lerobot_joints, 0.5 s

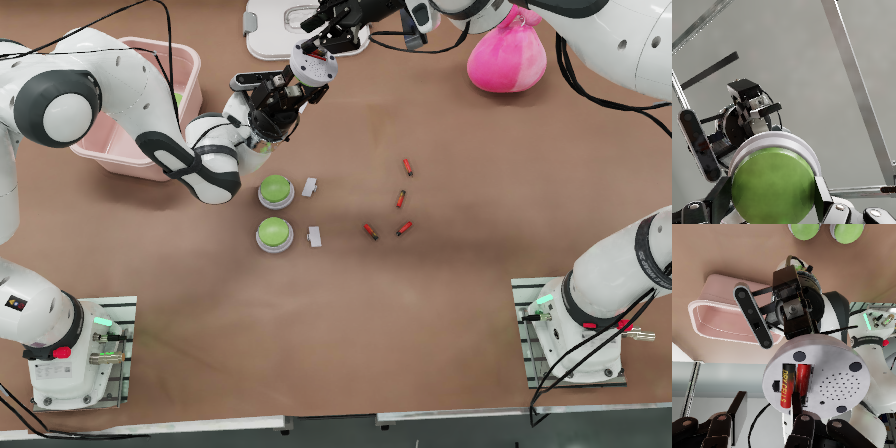R joints 24 -11 17 -121 63 133 94, 380 -2 459, -3 81 -59, -100 -3 1, 36. L joints -25 38 -19 -124 -134 51 104, 343 3 415, 1 -49 87, -39 80 46, 66. Camera -272 -23 1195, 39 -1 -92, -5 -100 -1
{"right_j1.pos": 24.4, "right_j2.pos": -10.7, "right_j3.pos": 17.4, "right_j4.pos": -120.7, "right_j5.pos": 63.2, "right_j6.pos": 132.7, "right_j7.pos": 94.0, "right_grip.pos": 43, "left_j1.pos": -25.4, "left_j2.pos": 38.5, "left_j3.pos": -18.8, "left_j4.pos": -124.0, "left_j5.pos": -134.5, "left_j6.pos": 50.7, "left_j7.pos": 103.6, "left_grip.pos": 79}

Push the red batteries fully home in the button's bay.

{"right_j1.pos": 24.2, "right_j2.pos": -12.6, "right_j3.pos": 16.2, "right_j4.pos": -120.6, "right_j5.pos": 61.9, "right_j6.pos": 131.0, "right_j7.pos": 96.1, "right_grip.pos": 43, "left_j1.pos": -25.7, "left_j2.pos": 38.4, "left_j3.pos": -18.2, "left_j4.pos": -124.3, "left_j5.pos": -134.5, "left_j6.pos": 50.6, "left_j7.pos": 103.6, "left_grip.pos": 33}
